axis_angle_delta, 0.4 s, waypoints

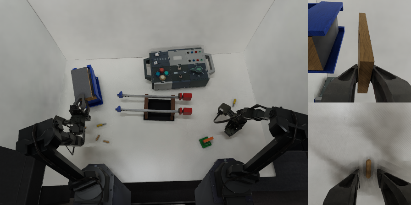R 244 -378 13, 0 1 -100, 68 -74 0, 26. L 369 348 200, 100 -2 -1, 1 0 100, 16. Camera -20 32 1017, 39 -1 -92, -4 -100 -1

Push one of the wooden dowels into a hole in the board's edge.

right position: 0.0 0.0 0.0; gripper: 2.6
left position: -0.1 0.1 0.3; rotation: -0.13 -0.69 0.71 0.5; gripper: 0.0
